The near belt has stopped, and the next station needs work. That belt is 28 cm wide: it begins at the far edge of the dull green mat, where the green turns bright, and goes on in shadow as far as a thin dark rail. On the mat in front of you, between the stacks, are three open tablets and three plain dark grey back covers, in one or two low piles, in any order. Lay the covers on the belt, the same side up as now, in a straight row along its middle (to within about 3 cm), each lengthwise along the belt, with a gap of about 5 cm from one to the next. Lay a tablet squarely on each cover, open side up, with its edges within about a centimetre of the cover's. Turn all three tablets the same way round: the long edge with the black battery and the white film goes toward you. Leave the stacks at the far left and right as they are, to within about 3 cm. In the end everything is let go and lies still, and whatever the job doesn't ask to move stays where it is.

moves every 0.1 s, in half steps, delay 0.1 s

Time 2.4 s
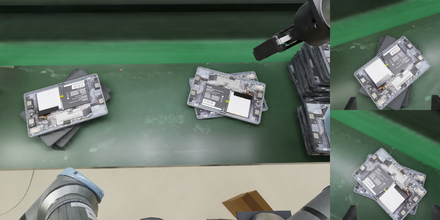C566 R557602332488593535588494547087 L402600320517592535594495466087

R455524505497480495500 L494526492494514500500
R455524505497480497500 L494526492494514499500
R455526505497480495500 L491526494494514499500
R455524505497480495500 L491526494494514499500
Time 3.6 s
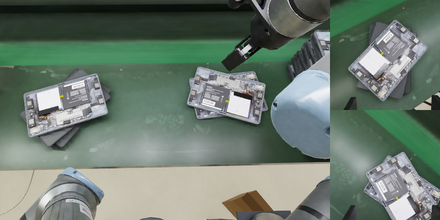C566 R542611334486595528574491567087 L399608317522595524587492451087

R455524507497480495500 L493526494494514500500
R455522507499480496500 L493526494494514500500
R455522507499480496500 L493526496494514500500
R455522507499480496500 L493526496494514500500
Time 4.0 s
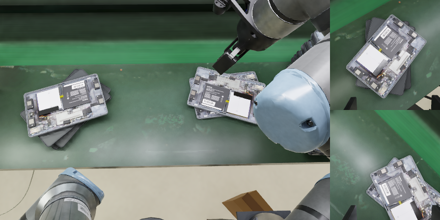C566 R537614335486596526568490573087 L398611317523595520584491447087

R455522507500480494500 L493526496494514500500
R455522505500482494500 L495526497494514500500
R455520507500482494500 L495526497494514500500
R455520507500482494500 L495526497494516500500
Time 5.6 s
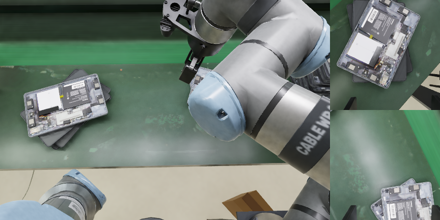C566 R516625338488597520541486590087 L395623316524597505570487430087

R455522507501480494500 L494526500495516503500
R455522507501480494500 L494524500495514503500
R455522507501480494500 L494524500493514502500
R455522507501480494500 L494524500493514502500
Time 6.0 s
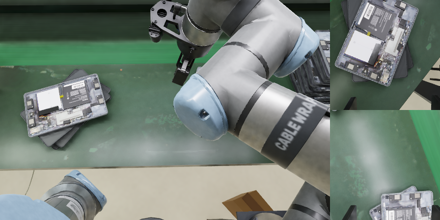C566 R511628338489597519533485593087 L394626316523597502566486426087

R455522507501482494500 L494526500493514502500
R457522508501482496500 L494526500495516503500
R457522508501482496500 L493526502495516503500
R455522507501482496500 L493526502495516503500
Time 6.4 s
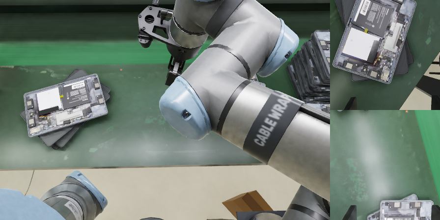C566 R506630339490598519526484595087 L393628316522598498562485423087

R455522507501480494500 L493526502495516503500
R455522507501480494500 L491526502495514503500
R455522507501480494500 L493526502495514503500
R455522507501480494500 L493526502495514503500
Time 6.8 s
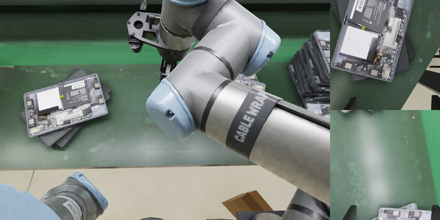C566 R501633340490598518517484597087 L392632316520598495556484419087

R454522509501480494500 L493526502493514502500
R457520508501482494500 L493526502493514502500
R456522510501482494500 L493526502495516503500
R457522508503482495500 L493526504495516505500
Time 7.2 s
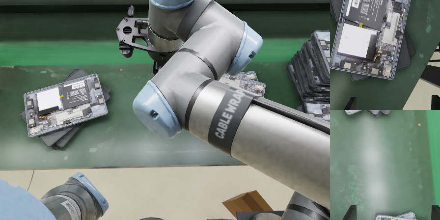C566 R496636341491598518509483598087 L391635316519598491552483416087

R455522507503482495500 L493526504495516505500
R455522507503480495500 L493526504495516505500
R455522507503480495500 L493526504495514503500
R454522509503480495500 L493526504495514503500
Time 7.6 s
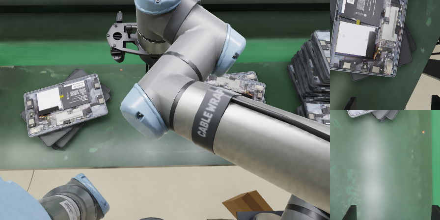C566 R491639342492598518501482598087 L390638317516598488547482413087

R454522509503480495500 L493526504495514503500
R454522509503482495500 L493526504495514503500
R455522507503482497500 L493526504495516505500
R455522507503482497500 L492526506495516505500
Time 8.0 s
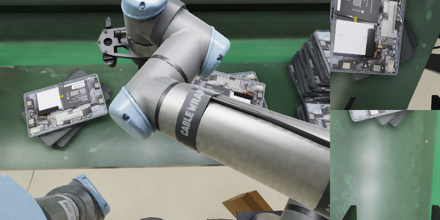C566 R485642343493598519493481598087 L389640317514598485542481411087

R455522507503482497500 L492526506495516505500
R457522508503482495500 L492526506495516505500
R456522510503480495500 L492526506495516503500
R454522509503480495500 L494526507495516503500
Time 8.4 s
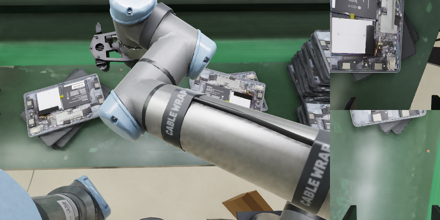C566 R480644343493598520485480597087 L388643318511598482536480409087

R454524509503480495500 L494526507495516503500
R455522507503480495500 L494526507495514505500
R455524507503484497500 L494526507497512503500
R455522507503486497500 L492526506497508503500
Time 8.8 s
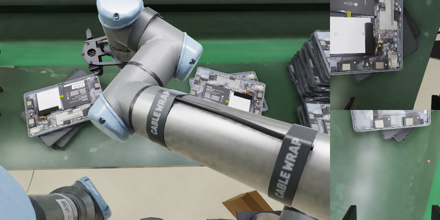C566 R476647344494598520478479595087 L388646319509598480532479408087

R455522507504488499500 L492526506498506501500
R454522509504490499500 L494526509498504501500
R454524509504492499500 L494526509
R454524509504494501500 L494526509
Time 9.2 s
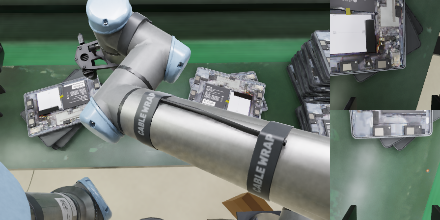C566 R470650345494598521472478594087 L387649320507598479529478407087

R455524507 L494526509496500499500
R457522508 L494526509
R457522508502496500500 L494526509
R459520508 L494524509498498500500
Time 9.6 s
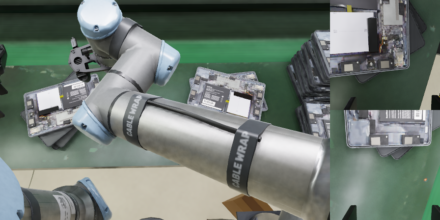C566 R465653346493597522471477593087 L386652321507597478529477407087

R461520507 L494522509
R465518508 L494520509498498500500
R467516506502498500500 L496518507
R472514505 L496516507
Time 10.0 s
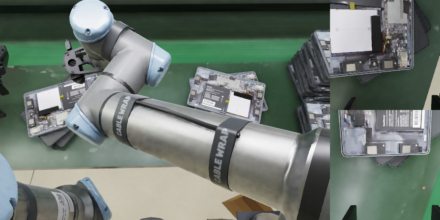C566 R461655347493597522470477592087 L385655322508597477530476408087

R474512504 L496514507498498500500
R476512504 L496514507
R478510505502498500500 L496512507
R481510503 L497510505
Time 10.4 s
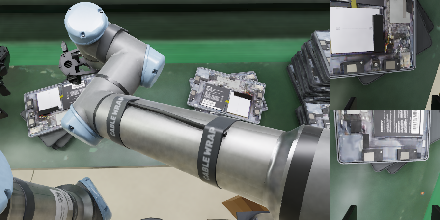C566 R458657347493597523470476592087 L385657322508597477530475408087

R481508503 L497510505
R483508504 L497508505500498500500
R485508502 L497508505
R485506502 L497508503
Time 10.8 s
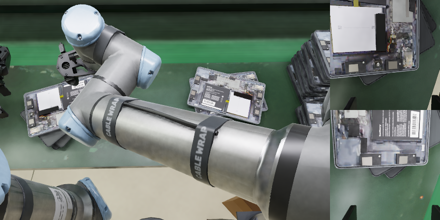C566 R456658348493597523469476592087 L384657323508597477531475408087

R487506503502498500500 L497508503
R487504503 L499506504
R489504503 L499506504
R489504501 L499506504
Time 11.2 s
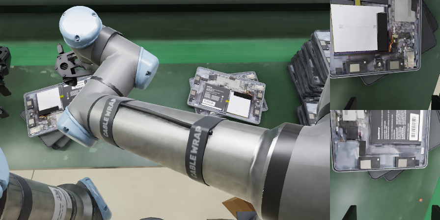C566 R455659348492597524469475592087 L384658323508597477531475408087

R489504501 L500506502498500500500
R489504501 L500506502
R491504502 L500506502
R493502502 L500502502
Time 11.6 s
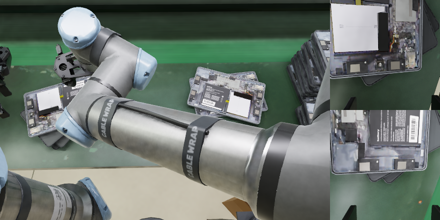C566 R454659348492597524468475592087 L384659323509597476531475409087

R493502502 L499502504
R491502502 L499502504
R491502502 L499504504
R491504502 L497504503
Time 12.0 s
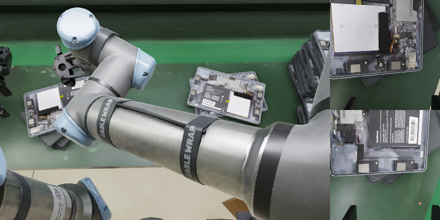C566 R453660348492597524468475591087 L384659324509597476531474409087

R491504502 L497504503
R494502500 L497502503
R496502501
hold
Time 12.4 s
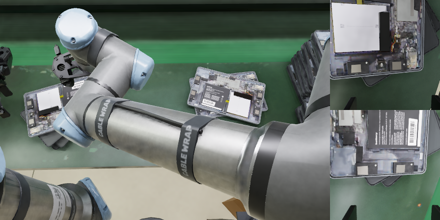C566 R452660348492597524468475591087 L384660324509597476531474409087

hold
hold
R496510499502500500460 L500512500500498500460
R497520497502500500460 L499524498500498500460
R497528497502500500460 L499534498500498500460
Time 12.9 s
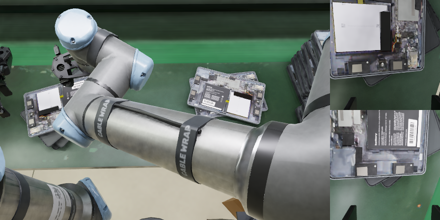C566 R452660348492597524468475591087 L383660324509597476531474409087

R497538495 L499544496
R497544495500500500460 L497548495500500500460
R497548495500500500460 L497550495500500500460
R497550495498500500460 L497550495498500500460
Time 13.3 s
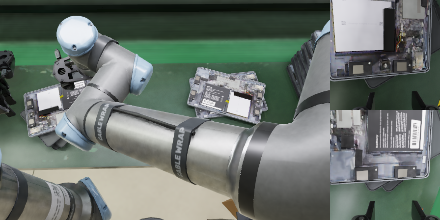C566 R451665348492597525468474591047 L383665324508597476532475409047

R499550496498500500460 L497548495498500500460
R499548498498500500466 L497546495498500500460
R499540498500500500481 L499538496500500500467
R500536498500500500492 L499536496500500500483
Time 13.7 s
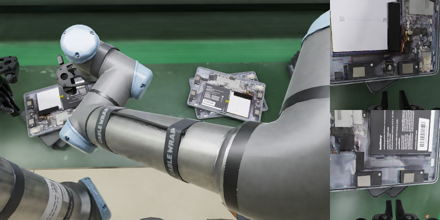C566 R451670348492597524468474591007 L383671324508597476532474409007

R500534498500500500493 L501534496500500500492
R502532499 L501532496500500500494
R502526499 L501528496
R502522499 L503522497
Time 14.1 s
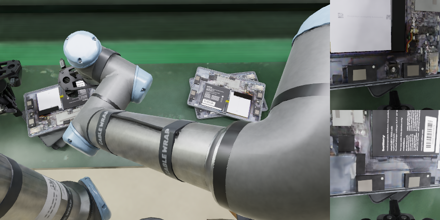C566 R451674348491597525469474591000 L382674324508597476532475409000

R500518498 L505518497
R499514498 L507514498
R497510495 L506510500
R497506495 L508506500
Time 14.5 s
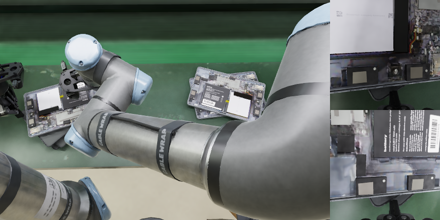C566 R450676348491597525469474591000 L383676324508597476532475409000

R497504497 L508504500
R497504497 L508502500
R497502497 L508502500
R493500496 L511502499
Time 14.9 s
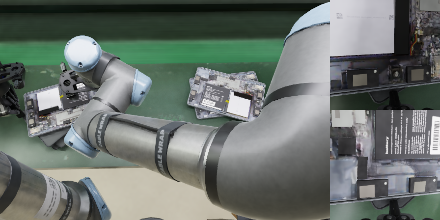C566 R450676347492597525469474591000 L383676324508597476532475409000

R491500496 L511502499
R493500496 L511502499
R495500497 L509502498
R495498497 L507502498
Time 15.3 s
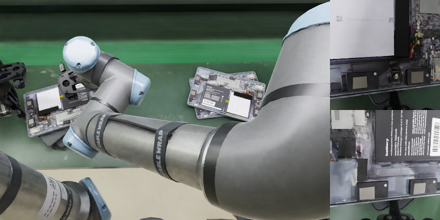C566 R449676347492597525469474591000 L384677324508597476532475409000

R495498497 L507502498
R495486497 L507490498
R495474497 L507478498
R495466497 L507470498
R495466497 L506472500
R495472497 L506480501
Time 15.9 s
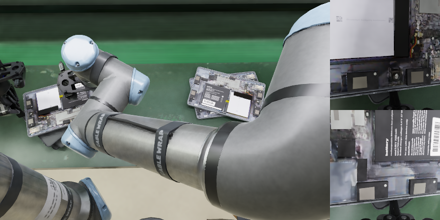C566 R450674347493597524469474591000 L384674324508597476532474409000

R495480497 L506488500
R495486497 L506494500
R495490497 L506496500
R495492497 L506498500
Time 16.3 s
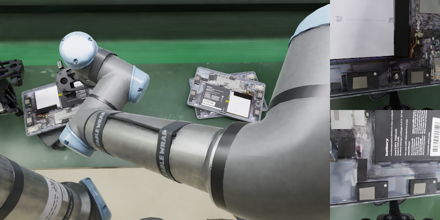C566 R450673347493597524469474591000 L384673324508597476532474409000

R494494499 L506498501
R494494499 L506500501
R494494499 L506500501
R494494499 L506500500
R495494497 L506500500
R495494497 L506500500
R495494497 L506500500
R495494497 L506500500
R495494497 L506500500
R504494501 L516500500
R515496506 L528500503
R525498508500496502500 L536502503500498498500
R532498512500494502500 L547502503500496498500
R535498515500492502500 L551502501499492498500
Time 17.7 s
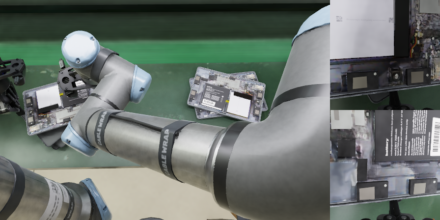C566 R452673348492597525468474591000 L386673324508597476532475409000

R537496517500490502500 L554502499499492498500
R536496519500488502500 L556500498499490498500
R536496521500488502500 L557500496500488498500
R535496523500486502500 L557500494500486498500
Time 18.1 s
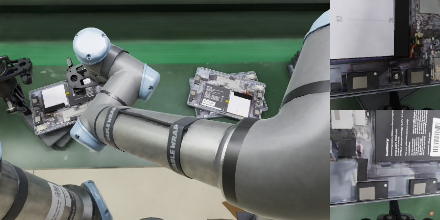C566 R456673350491597524464474590000 L392673325509597476536474410000

R533496525500486502500 L557500494500486498500
R533496525500484502500 L558500492500484498500
R531496524500484502500 L556502491500484498500
R529496524500484502500 L556502491500484498500
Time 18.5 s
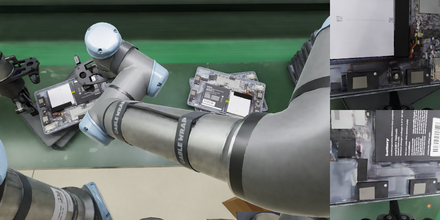C566 R460673353490597524460474588000 L397673324510597476540474412000

R529496526500484502500 L556502491500484498500
R527496525500482502500 L556500491500484498500
R525496525500482502500 L556500491500482498500
R525496525500482502500 L556500489500482498500
